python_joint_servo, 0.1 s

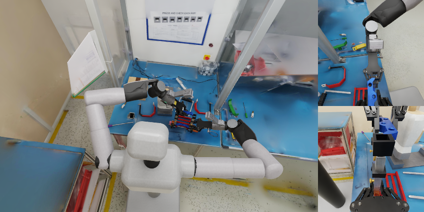R joints -1 100 -30 -104 71 -22 59, 321 -222 115, 14 91 -40, 99 -16 0, 14. L joints -113 20 100 -96 -88 35 -33, 340 -173 235, -10 -70 -71, -99 16 -1, 22. Camera -199 -34 1173, 52 3 -85, 7 -100 1
right.servo_j([-0.015, 1.753, -0.515, -1.823, 1.231, -0.389, 1.025])
right.gripper.move(0.014)
left.servo_j([-1.970, 0.348, 1.749, -1.668, -1.539, 0.611, -0.580])
left.gripper.move(0.022)

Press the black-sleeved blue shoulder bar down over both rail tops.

right.gripper.move(0.000)
left.servo_j([-1.972, 0.352, 1.748, -1.690, -1.540, 0.615, -0.547])
left.gripper.move(0.000)
